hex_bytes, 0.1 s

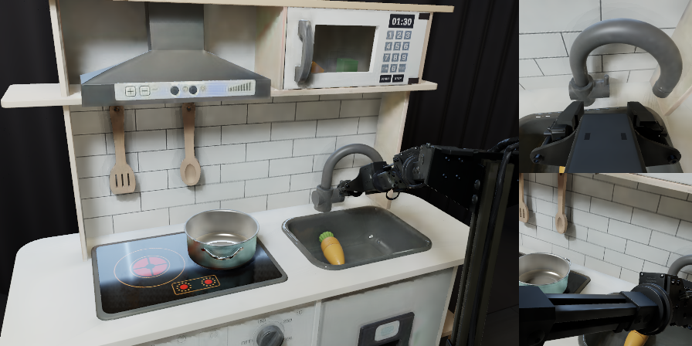R 199 329 760, -25 53 81, 96 0 30, 48. Camera 396, 1 37 93, 100 -4 0

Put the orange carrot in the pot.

7467DB7B87E86D780F000
